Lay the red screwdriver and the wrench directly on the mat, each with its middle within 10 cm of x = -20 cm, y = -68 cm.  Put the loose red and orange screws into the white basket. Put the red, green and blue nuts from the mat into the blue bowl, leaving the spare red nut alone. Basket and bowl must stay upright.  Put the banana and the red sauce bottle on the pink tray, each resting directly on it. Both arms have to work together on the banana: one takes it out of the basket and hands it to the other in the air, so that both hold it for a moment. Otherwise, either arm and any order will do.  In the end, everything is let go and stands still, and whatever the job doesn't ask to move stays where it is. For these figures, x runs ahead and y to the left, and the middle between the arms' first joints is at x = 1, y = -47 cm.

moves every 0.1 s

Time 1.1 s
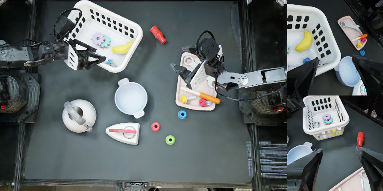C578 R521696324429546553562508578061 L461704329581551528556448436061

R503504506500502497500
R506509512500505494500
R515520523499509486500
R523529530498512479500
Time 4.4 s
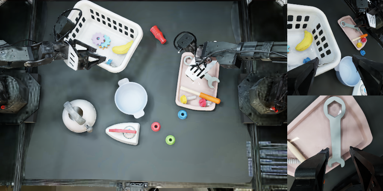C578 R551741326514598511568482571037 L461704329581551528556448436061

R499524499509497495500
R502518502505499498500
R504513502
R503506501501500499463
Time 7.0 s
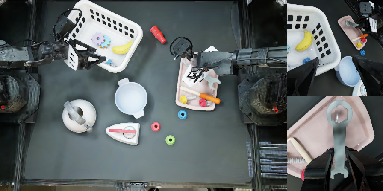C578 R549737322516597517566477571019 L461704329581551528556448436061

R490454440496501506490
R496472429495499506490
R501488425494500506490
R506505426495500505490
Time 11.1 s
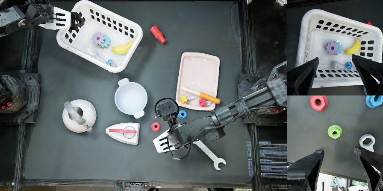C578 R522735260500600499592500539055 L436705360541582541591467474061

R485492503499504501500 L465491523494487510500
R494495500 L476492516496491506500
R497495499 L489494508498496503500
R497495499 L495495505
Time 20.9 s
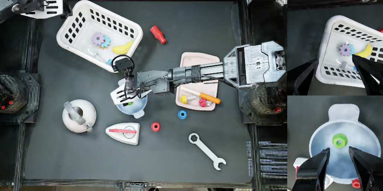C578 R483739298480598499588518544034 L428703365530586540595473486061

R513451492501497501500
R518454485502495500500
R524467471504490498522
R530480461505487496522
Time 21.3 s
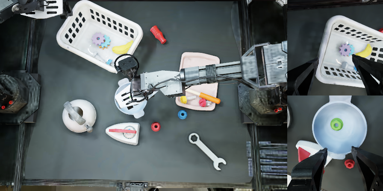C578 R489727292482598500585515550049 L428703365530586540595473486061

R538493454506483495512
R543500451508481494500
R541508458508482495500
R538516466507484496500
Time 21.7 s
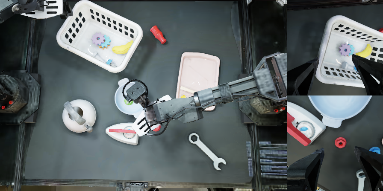C578 R503729276489599506572504569055 L428703365530586540595473486061

R528519479505489497500
R519519488504493498500
R510512495502497499500
R505506498
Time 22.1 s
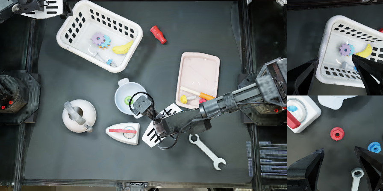C578 R509734272491599509567500575055 L428703365530586540595474486061

R503503499
R502503500
R502502499
R502502500
R503503499
R502502499
R502502500
R502502499
R502503499
hold
R502502499
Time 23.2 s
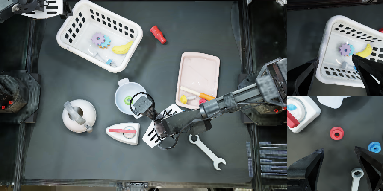C578 R510735272491599509567499575055 L428703365530586540595474486061

R502502500
hold
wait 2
R497508504
R494515507500501500500
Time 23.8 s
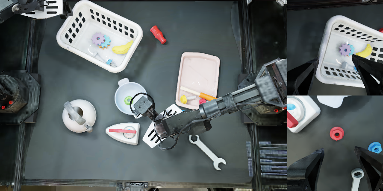C578 R509736272491599509566499575055 L428703365530586540595474486061

R492529508
R492538511
R494530507
R497518504
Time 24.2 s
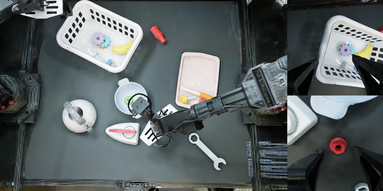C578 R507747274491599509567499575055 L428703365530586540595474486061

R498507502500501500460
R499503502500501500460
R499501503501501500460
R499500502500500501476
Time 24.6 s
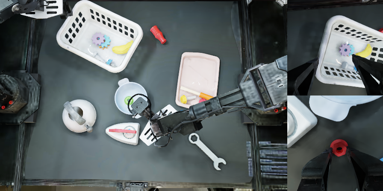C578 R507748274491599509567499574025 L428703365530586540595474486061

R500500502500500500476
R500500502500500500476
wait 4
R497489499499500501490
R494477496499499503490
R494459497499500503490
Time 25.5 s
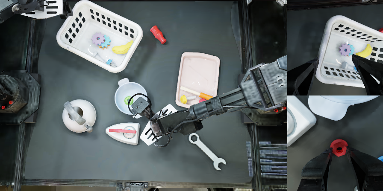C578 R507746274492599510567498574025 L428703365530586540595473486061

R493444496499500504490
R491436500498501503490
R489435504498503502490
R477450515497508501490
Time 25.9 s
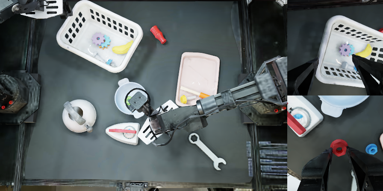C578 R505728275492599509568499573025 L428703365530586540595473486061

R468466525496512499490
R458488538495517498490
R453504547494519497490
R455521551493519497490
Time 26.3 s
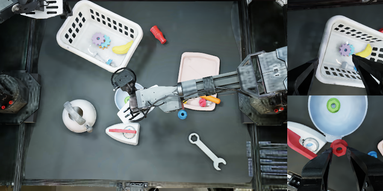C578 R492726288497600504581500558025 L428703365530586540595473486061

R459532550494518498490
R470534538495513499490
R478532528496510500490
R487522513498505501490
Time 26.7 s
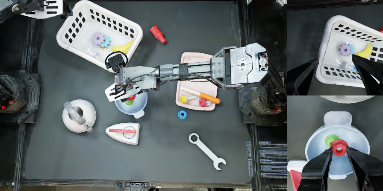C578 R484739302501600500590500545025 L428703365530586540595473486061

R495515503499502500490
R497504498499500501514
R497499497499500501512
R497497498499500501510
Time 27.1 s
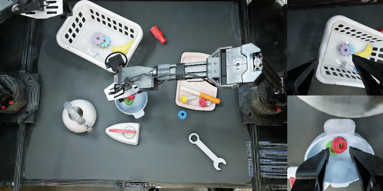C578 R483742302500600499590500544035 L428703365530586540595473486061

R498497498
R498496499
R498496498
R498496499
R498496498
R498496498
R498496498
R498496498
R498496499
R498496498
R498496499
R498496498
R498496499
R496483499500500503500
R493469498500499504500
R506457499500496502500
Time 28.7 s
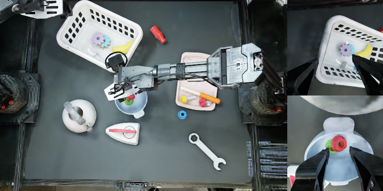C578 R484740302501600499590499544036 L428703365530586540595473486061

R517447499500493500500
R536455498499488496500
R551467498498484493500
R563478497497482492506
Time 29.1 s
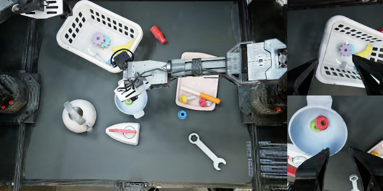C578 R497728301508600498581494559037 L428703365530586540595474486061

R569484497497481491506
R574488497496480490500
R576492497495480489500
R579495498494481489500
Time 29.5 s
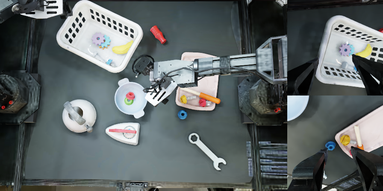C578 R523726300523597497561489579041 L428703365530586540595474486061

R580496497493482490500
R576505497493484491500
R572513495494485491500
R555517497496489493500
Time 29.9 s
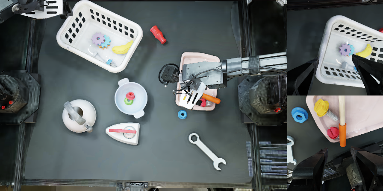C578 R549728299534594496541489590041 L428703365530586540595474486061

R540517497497493495500
R521510498498497497500
R510505498
R504501499
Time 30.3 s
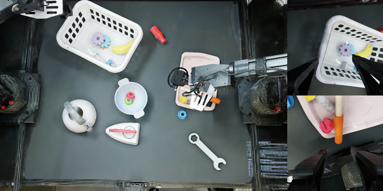C578 R556731299537593495537490592041 L428703365530586540595474486061

R503501499
R502500498
R502500498
R502500499
R502500499
hold
R502500499
R501500498
hold
R504508500499500502500
R507516500499501504500
R512529500498501508495
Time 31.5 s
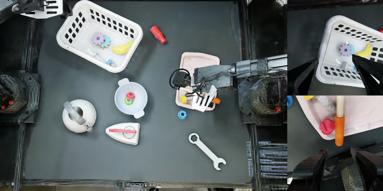C578 R558735298534594494537492593041 L428703365530586540595474486061

R516540501498501510495
R513533501499500507500
R509521500
R506510499500500499463
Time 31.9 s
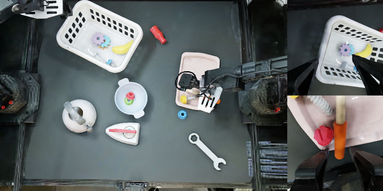C578 R561745298525596493537496593030 L428703365530586540595474486061

R504506499500501498463
R503504499500500498478
R503504500500501498481
R503504500500500498481
R503504500500500498481
R504504499
R504504499
R503504499
R503504499
R503504499
R503503499
R503504499
R503504500
R503504499
R503504499
R499495499500500500490
R496487499
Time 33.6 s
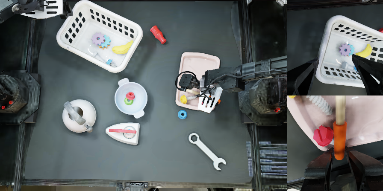C578 R562744298526596493537496593019 L428703365530586540595473486061

R488473493500498502490
R480463486501496503490
R472471472501492503490
R466483461502490502490
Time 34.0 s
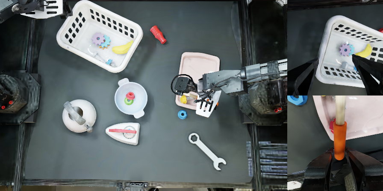C578 R555734292524597496532496595019 L428703365530586540595473486061

R464495447502488503490
R465502439501487503490
R471506431501486504490
R475508426500487505490
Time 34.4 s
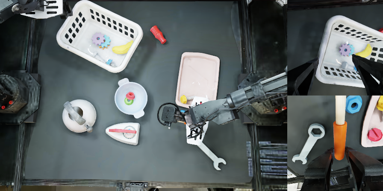C578 R544735271520598501516496599019 L428703365530586540595473486061

R485514424500488504490
R491517423499489504490
R497525438499491503490
R500530451499493503490
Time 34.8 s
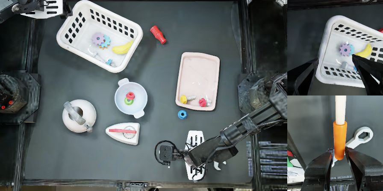C578 R543742247516599503503496600019 L428703365530586540595473486061

R501526474500497501490
R501519489
R499510497500500500518
R498505499500501500518
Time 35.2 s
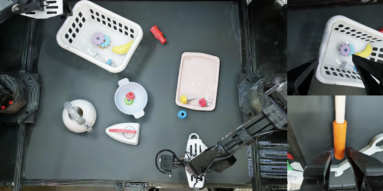C578 R543747243515599503500497600028 L428703365530586540595473486061

R499502499500501500514
R499502499
R499501499
R499502500
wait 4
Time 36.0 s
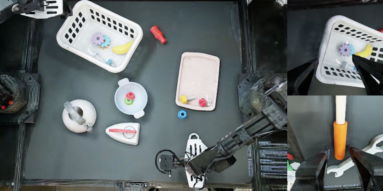C578 R543748243515599503500497600036 L428703365530586540595473486061

hold
hold
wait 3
R494488499499501501500
R488477499498503503500
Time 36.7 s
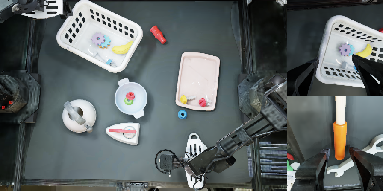C578 R543747243516599504501496600036 L428703365530586540595473486061

R481462511499514504500
R476449521500524506500
R476456543502540506520
R478467557503551506520
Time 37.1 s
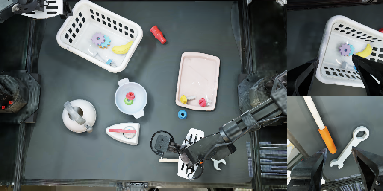C578 R536734252511599500538495592050 L428703365530586540595473486061

R483478567503558506511
R488484571503561506500
R493494566503558506500
R497502562502554506500
